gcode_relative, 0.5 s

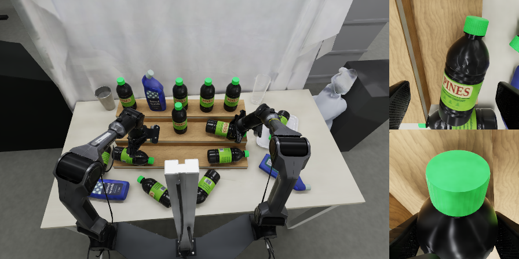R 400 -232 113, 24 45 -86, -94 31 -9, 65. L 324 185 156, 10 13 -99, -99 15 -8, 85. Camera -159 -22 976, 56 -4 -83, -6 -100 0

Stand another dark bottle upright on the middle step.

T1 G91 G1 X0.2 Y-0.7 Z15.5 A0.0 B0.0 C0.0 S38.4
T2 G91 G1 X-7.9 Y11.4 Z-13.1 A5.4 B1.4 C-3.2 S85.9
